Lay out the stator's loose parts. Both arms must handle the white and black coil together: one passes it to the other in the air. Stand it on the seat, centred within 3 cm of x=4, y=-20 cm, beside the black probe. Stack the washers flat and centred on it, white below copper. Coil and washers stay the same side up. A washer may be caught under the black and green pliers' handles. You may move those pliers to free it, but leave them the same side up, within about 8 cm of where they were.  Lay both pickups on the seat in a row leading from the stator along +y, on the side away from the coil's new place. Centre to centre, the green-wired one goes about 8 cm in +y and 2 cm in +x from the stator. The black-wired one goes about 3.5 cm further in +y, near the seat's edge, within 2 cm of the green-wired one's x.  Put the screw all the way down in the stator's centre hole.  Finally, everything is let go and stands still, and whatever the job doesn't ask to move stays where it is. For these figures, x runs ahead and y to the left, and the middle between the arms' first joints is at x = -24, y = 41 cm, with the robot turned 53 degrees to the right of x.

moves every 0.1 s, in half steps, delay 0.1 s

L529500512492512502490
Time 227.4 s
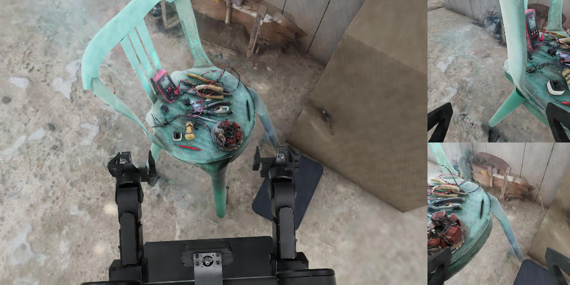C569 R547766348495536593600501505100e563777232 L432768343494539592600499507100e429777227

R496494500 L553502519482522503490
R496494500 L547492522490518501495
R498496500 L541492526492518504490
R498496500 L553510523480526503490
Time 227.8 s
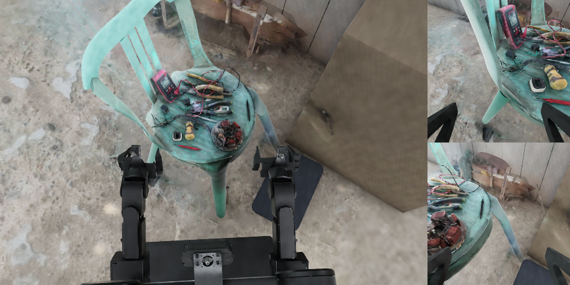C569 R547766348495536593600501505100e563777232 L442767346504545589600500496087e429777233

R498496500 L539504522488520503495
L532496530490514503490
L544510530480516505490
L544506534486514503495
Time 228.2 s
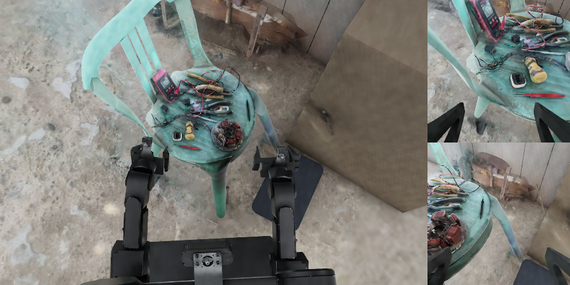C569 R547766348495536593600501505100e563777232 L451768350515556582598501482071e428776242

L540502542488506499492
L548516545480504499492
L546514542484504499500
L531506554486494499494
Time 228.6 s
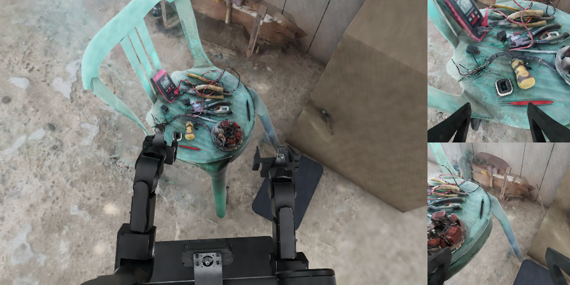C569 R547766348495536593600501505100e563777232 L460768358519563575597500476060e431774254

L525518557482486501493
L537518560484488499500
L533516562484486499500e528472574
L523524563482480501500e522464575
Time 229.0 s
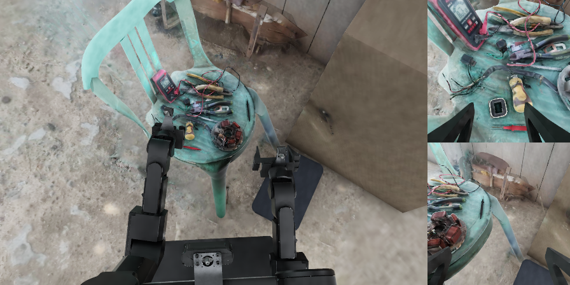C569 R547766348495536593600501505100e563777232 L465769369512570571599497486053e439771267

L517522559484482503500
L527520557484482499491
L527524561482478501491
L523522557482482501500e520450571
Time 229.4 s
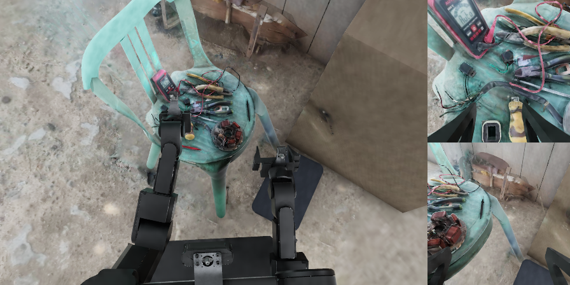C569 R547766348495536593600501505100e563777232 L468771381500576565600498502046e444763280

L521522557484482499500e514440575
L511528559484482505500
L508530544482486503500
L518532533486490499495
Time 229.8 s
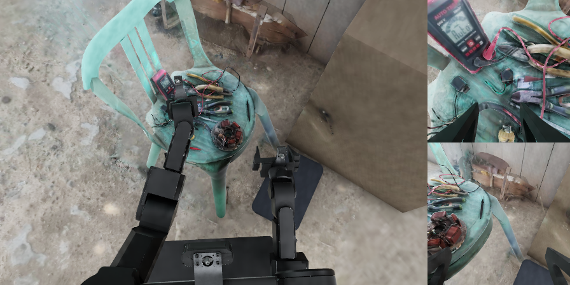C569 R547766348495536593600501505100e563777232 L471773393492581558599499516043e449753294

L507538528490490499495
L501538516488492499500e498462532
L500534508490496497500e489472523
L489526509498500506500
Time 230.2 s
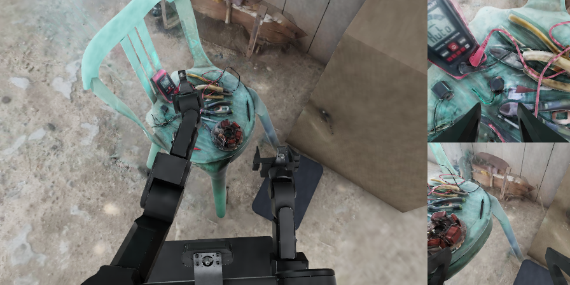C569 R547766348495536593600501505100e563777232 L475778398491584554598498521038e453745301

L480528507
L484528505
L486522505
L490518505
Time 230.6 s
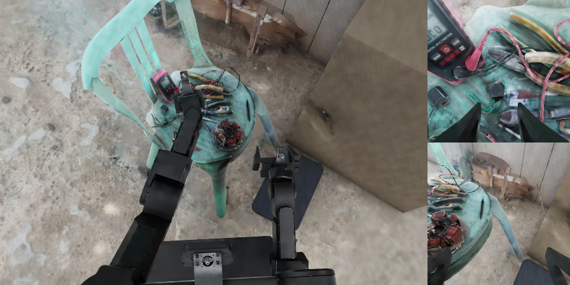C569 R547766348495536593600501505100e563777232 L474782400489584554598500521038e453742303

L492518506e487480515
L490520503e487478517
L478508505497500510500
L474508503496496504500
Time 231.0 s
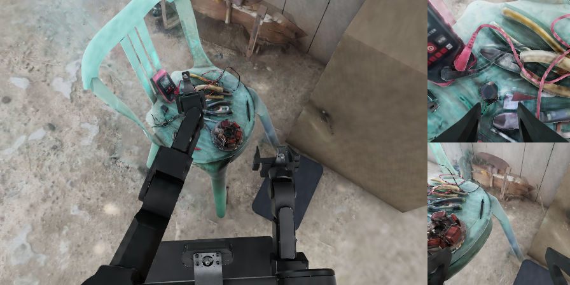C569 R547766348495536593600501505100e563777232 L476784401491584553598498520038e452740305

L480506501
L484504501
L484504501
L484504501
